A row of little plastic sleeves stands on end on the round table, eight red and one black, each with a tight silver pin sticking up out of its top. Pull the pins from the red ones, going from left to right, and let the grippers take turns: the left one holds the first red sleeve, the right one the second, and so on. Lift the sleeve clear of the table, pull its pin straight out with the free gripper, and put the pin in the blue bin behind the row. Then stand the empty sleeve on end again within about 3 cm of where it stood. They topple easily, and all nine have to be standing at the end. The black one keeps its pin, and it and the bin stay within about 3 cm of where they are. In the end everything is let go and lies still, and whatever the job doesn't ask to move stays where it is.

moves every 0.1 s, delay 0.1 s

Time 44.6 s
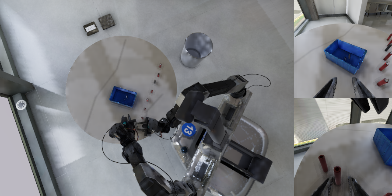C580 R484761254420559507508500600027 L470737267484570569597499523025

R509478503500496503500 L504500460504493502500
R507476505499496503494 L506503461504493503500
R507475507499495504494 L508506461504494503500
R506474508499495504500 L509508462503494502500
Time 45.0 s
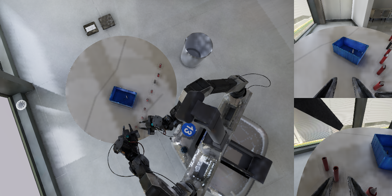C580 R488754256417556502502499600023 L472739253477565572595499531025

R507473510499494504500 L511509464503494502500
R506471511499493505500 L514510465503494502500
R505474512499495505500 L514511470502495502500
R504474515499495505500 L514509475501496502500
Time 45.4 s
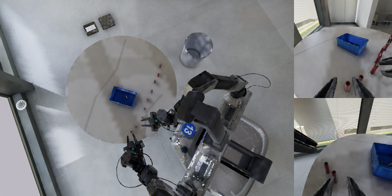C580 R491746258415552494493499600021 L476743240471561574593499537025

R505475517499493504500 L515509477501497501500
R503477519499495504500 L516508493
R502479519499497504500 L514507509
R503484517499497503500 L519507525
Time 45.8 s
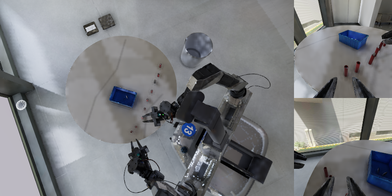C580 R493738263413547486484500599021 L481745235466560573591501542025

R503487516499497503500 L525510531
R502489514499497502500 L527511530501503498500
R502492515499498502500 L526511529501503498500
R502494515500498502500 L523512527500503498500
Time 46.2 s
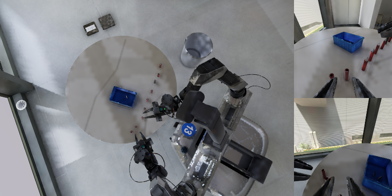C580 R494735268412544481479500598021 L487747245464558573590502543025

R502496514500498502500 L521512524499503498500
R501495512 L517511519
R501496510500499501500 L513508515
R501498508 L508507513
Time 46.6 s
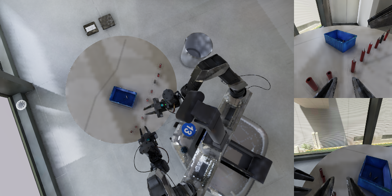C580 R495734272412542478476500597021 L493751252466559573591501542025

R501500508 L506506511
R500500506500499501500 L504506509
R500500505 L504505508
R500500506 L503505507
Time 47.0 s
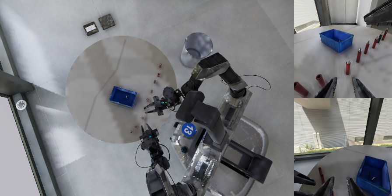C580 R496734274412542476474500597021 L495752256467560573591500541025

R501500505 L503505507
R500499505500499501500 L503505507
R500499503 L502504504
R500499503 L501502502
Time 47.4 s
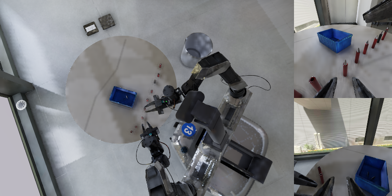C580 R496734276412541475473500596021 L496754258467560573591500541025

hold
hold
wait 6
R499500500 L496507507
R498500499499499501500 L492514515
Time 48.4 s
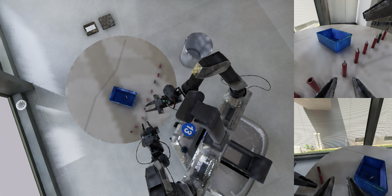C580 R496734276412541475473500596021 L496754259467559573591500541025

R497500498499496503500 L489523522
R496500497499493504500 L489529524
R497502498499495502500 L492525517
R497503499499496501500 L497516507
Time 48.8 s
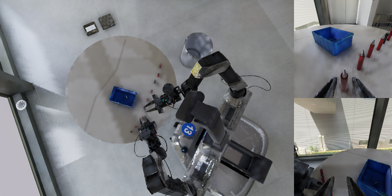C580 R495733275412537469466500594021 L492760267467559574591500541025

R496501497499495502500 L499507501
R496502498499495503500 L499501500500500500475
R496502498499494503500 L499500499500500500475
R496503498499494503500 L499499499500500500487
